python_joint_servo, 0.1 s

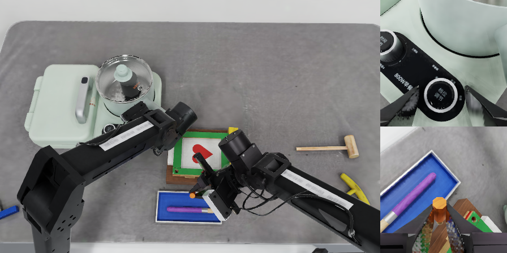R joints 40 83 51 -31 -36 -90, 190 -19 99, -10 65 -75, 69 59 42, 12. L joints -41 113 84 -52 -39 -80, 370 132 72, 48 43 -77, 66 -75 0, 46. Camera 8 12 849, 44 -2 -90, 1 -100 3
right.servo_j([0.700, 1.443, 0.898, -0.538, -0.622, -1.566])
right.gripper.move(0.012)
left.servo_j([-0.718, 1.981, 1.458, -0.915, -0.688, -1.401])
left.gripper.move(0.046)

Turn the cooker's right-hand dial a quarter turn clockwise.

right.servo_j([0.642, 1.506, 0.939, -0.498, -0.735, -1.419])
right.gripper.move(0.000)
